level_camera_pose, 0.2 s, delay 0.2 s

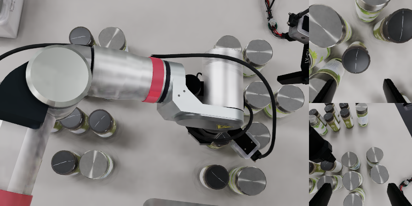R 269 721 228, -64 77 7, 26 13 96, 87. L 126 823 109, 8 99 -9, -71 0 -71, 75. Camera 967, 0 98 19, 100 0 0
R567680307436577507526513596087 L531706277508599491429500429075

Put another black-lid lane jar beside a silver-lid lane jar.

R567680307436577507526513596088 L538707272510599490428500431076
